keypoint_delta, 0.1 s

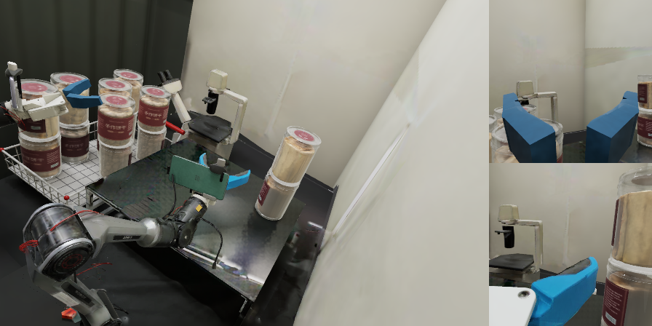R 75 458 721, 28 -18 94, 96 -3 -29, 120. L -346 368 787, 76 -38 54, 58 -1 -82, 119. Camera 800, 15 51 85, 96 -29 0

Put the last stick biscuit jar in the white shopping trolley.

R531505500526504503510511486 L518499504504505489505502501
